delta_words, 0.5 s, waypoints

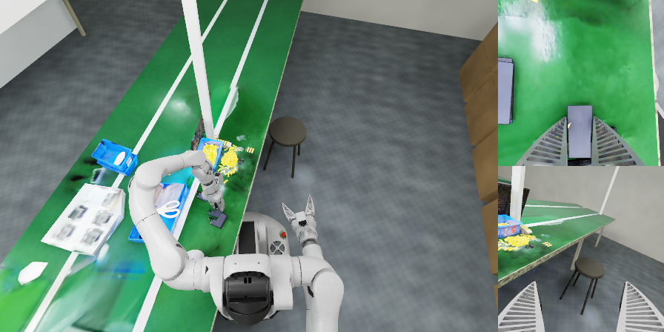R 227 1144 544, -7 34 94, 94 -29 17, 118. L -161 1315 586, 14 98 -14, 90 -18 -38, 32. Camera 1334, 0 84 55, 100 0 0

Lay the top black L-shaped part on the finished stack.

L up 12 near 1 tipaway 1 tipleft 1 close 4
